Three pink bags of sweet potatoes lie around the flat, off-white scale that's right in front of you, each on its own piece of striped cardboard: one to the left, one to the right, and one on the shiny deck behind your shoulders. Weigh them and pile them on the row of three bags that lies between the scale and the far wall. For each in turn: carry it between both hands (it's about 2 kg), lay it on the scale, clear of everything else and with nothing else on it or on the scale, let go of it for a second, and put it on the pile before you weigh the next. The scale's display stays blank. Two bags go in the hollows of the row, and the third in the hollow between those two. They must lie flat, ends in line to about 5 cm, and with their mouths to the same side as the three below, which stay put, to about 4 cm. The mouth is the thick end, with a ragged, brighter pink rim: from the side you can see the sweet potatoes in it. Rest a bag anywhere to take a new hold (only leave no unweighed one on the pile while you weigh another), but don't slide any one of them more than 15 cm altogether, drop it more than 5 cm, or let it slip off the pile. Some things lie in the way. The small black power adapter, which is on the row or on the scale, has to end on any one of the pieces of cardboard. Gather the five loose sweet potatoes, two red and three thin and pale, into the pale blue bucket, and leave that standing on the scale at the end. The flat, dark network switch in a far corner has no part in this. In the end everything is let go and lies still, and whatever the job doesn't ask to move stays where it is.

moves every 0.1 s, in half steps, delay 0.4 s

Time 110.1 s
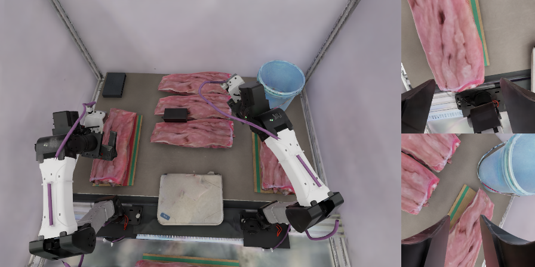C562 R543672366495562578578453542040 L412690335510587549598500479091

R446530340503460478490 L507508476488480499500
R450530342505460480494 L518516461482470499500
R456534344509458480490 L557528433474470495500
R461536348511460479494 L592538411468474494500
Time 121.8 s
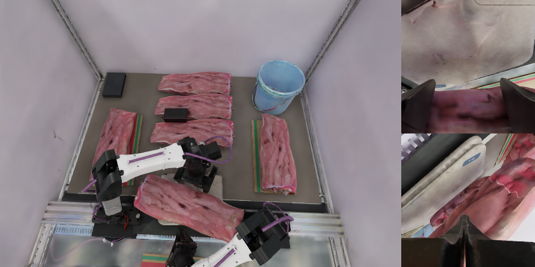C562 R480723273460562568424437513000 L495723309507599492591490459091

R550438630566514465500 L348454339428498578500
R537468600545514472500 L380474388451496560500
R523498571523512481500 L413492436472496543500
R503510528508506490500 L445488487491494526500
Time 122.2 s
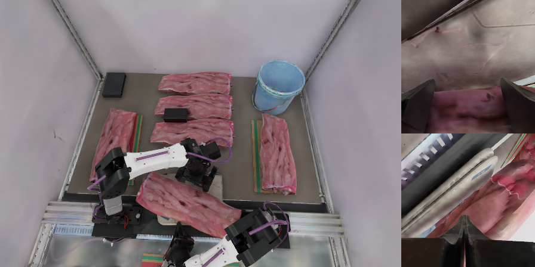C562 R479728275462562569424436515000 L495729310507599492590490458091

R481524483492500500500 L478486533510492510500
R481522485494500500500 L475484529508492510500
R481522487 L473480521507494512500
R481518487494500502500 L473480519507494512500
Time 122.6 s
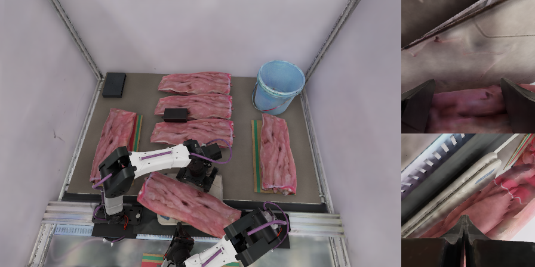C562 R479730275462563568424437517000 L495732311505599491591492459091

R479516487494500504500 L473480517507494512500
R479516487494500504500 L473480517507494512500
R479516487494500504500 L473480517509494512500
R479512487492500504500 L473482515507494512500
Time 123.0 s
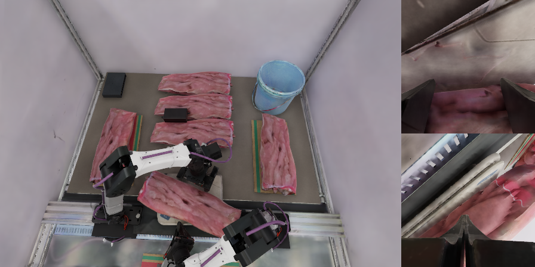C562 R480731275463563568424438517000 L496733311506599491591491460091

R479506487492500506500 L475488515507496512500
R481498487492500508500 L477490511506496510500
R486498491494500506500 L484494509506496506500
R494500494 L492496504
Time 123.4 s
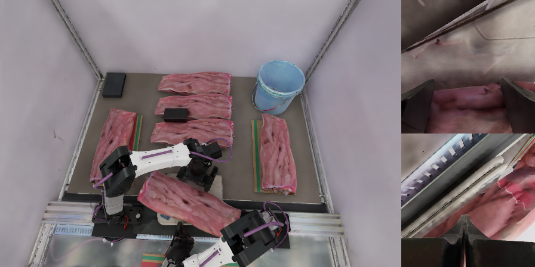C562 R480733276464563569423439516000 L495732311505599491591492460091

L498496502
L502496500
hold
hold
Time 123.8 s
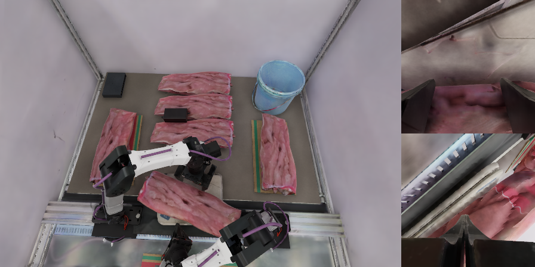C562 R478733274463564567424437518000 L493731313500600493592497461091

L502502498
L502504498
L502504498
L502504498
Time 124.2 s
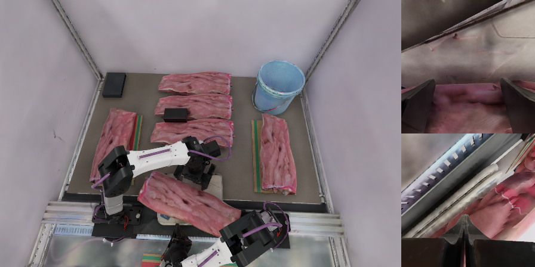C562 R477733274463565566424437519000 L492730313500600495592498462091

L502504498
L502504498
hold
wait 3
R502490490500500504500 L484480493494502508500
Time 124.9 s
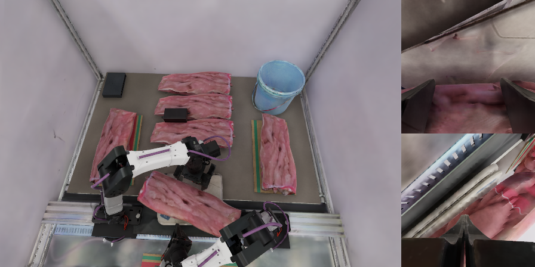C562 R477733274463565566424437519000 L492730313501600495592497462091

R503480480498500506500 L465460486491502516500
R524474465497504512500 L484420493492500508500
R546468452497508516500 L500384498494500500500
R595468433497508516514 L500376504494496490500
R631466426497506518514 L494390508493492482500
R663462426497504518540 L443408523489482477493
R685462435499504518528 L408412540489472471493
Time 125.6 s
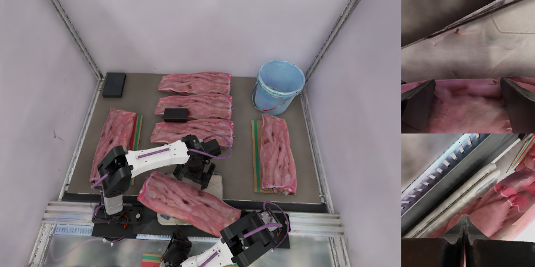C562 R479732270462565566427435521000 L493723314500600495592498462091

R690462453503502518540 L370422544490466464464
R689462465505502516529 L348436535490464462468
R674464504509498516536 L342462512490466458460
R660462536511496516520 L346482499492466456466
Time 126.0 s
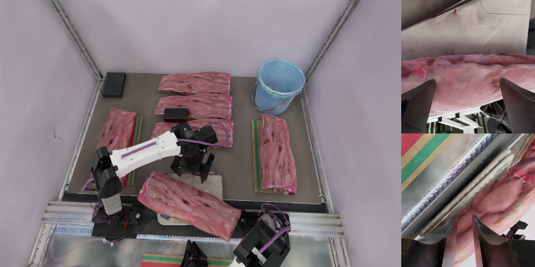C562 R498730255454562563431430519040 L489708318513599493595486472085

R631464596517494513510 L353510487496458454460
R604468631521492511500 L363528485500452454467
R566474631524494509500 L401552473502448456482
R541480610526494507500 L434566469502450460500
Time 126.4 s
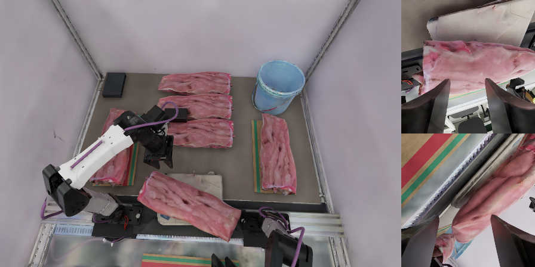C562 R523727248444557560435425511082 L461700323532595497595467500033

R519484565518498505500 L480562465502468466500
R510486540514498503500 L507550472505482472500
R505484522508500502500 L516522491507496480500
R505484518506500502500 L514506503509504486500
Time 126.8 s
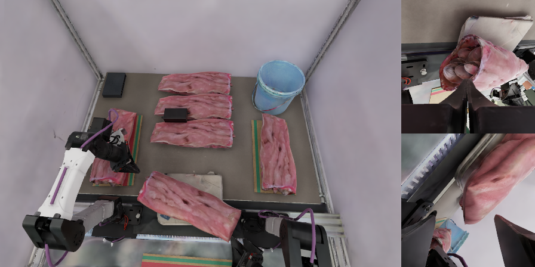C562 R536725264438549562438421500082 L439708318547587512580452536000

R505484518508500502500 L509494514508506490500
R505484518508498502500 L507494516506506492500
R505484516508498500500 L507496512504504492500
R503486512506498500500 L507496512504504492500
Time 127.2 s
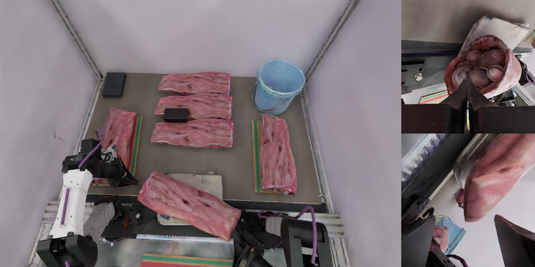C562 R537725267438547563439421498082 L439715313553583517572446543000

R500490508 L504496510502504494500
R500494504 L502498506
hold
hold
